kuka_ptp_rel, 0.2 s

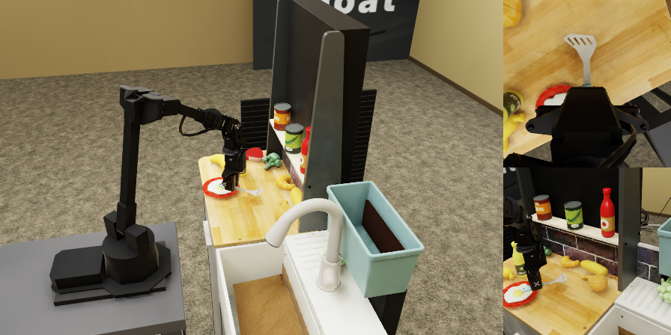R joints 41 15 18 1 59 72, 237 208 51, -1 -2 -100, -49 -87 2, 16. Camera 126 -692 661, 15 84 -53, 98 -18 -1

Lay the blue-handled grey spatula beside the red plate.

PTP_REL {A1 -0.82, A2 -2.70, A3 4.15, A4 0.20, A5 -1.50, A6 -9.25}
GRIP(0.0)
